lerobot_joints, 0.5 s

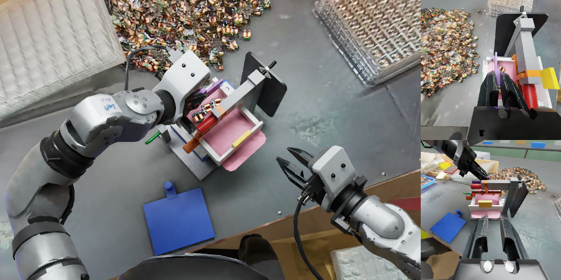R joints 10 -103 22 -41 71 -19 -1, 240 -120 179, 66 63 -40, 69 -72 0, 19. L joints -70 47 -38 -5 -75 68 9, 357 24 158, 51 -53 -68, -73 -68 -2, 8. Camera 107 3 718, 28 0 -96, 2 -100 0
{"right_j1.pos": 10.3, "right_j2.pos": -103.3, "right_j3.pos": 22.2, "right_j4.pos": -41.5, "right_j5.pos": 71.5, "right_j6.pos": -19.4, "right_j7.pos": -1.1, "right_grip.pos": 23, "left_j1.pos": -69.9, "left_j2.pos": 46.7, "left_j3.pos": -38.1, "left_j4.pos": -4.7, "left_j5.pos": -75.2, "left_j6.pos": 67.8, "left_j7.pos": 9.4, "left_grip.pos": 10}

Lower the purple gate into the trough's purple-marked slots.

{"right_j1.pos": 10.3, "right_j2.pos": -103.3, "right_j3.pos": 22.2, "right_j4.pos": -41.4, "right_j5.pos": 71.5, "right_j6.pos": -19.5, "right_j7.pos": -1.1, "right_grip.pos": 24, "left_j1.pos": -69.3, "left_j2.pos": 47.6, "left_j3.pos": -38.3, "left_j4.pos": -5.9, "left_j5.pos": -73.1, "left_j6.pos": 65.5, "left_j7.pos": 7.9, "left_grip.pos": 0}
